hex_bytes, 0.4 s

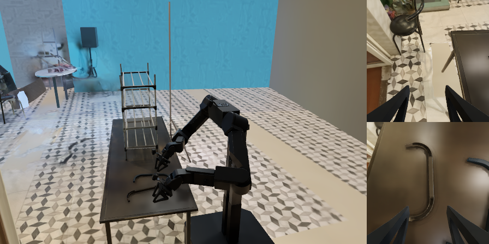R -174 933 1637, -54 78 -33, -36 14 92, 52. L -148 863 1214, -73 67 -12, -16 1 99, 50. Base. Camera 1074, 0 34 94, 100 0 0

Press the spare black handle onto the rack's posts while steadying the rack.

80080080080080080075D8008008008008008007F484E8F1848
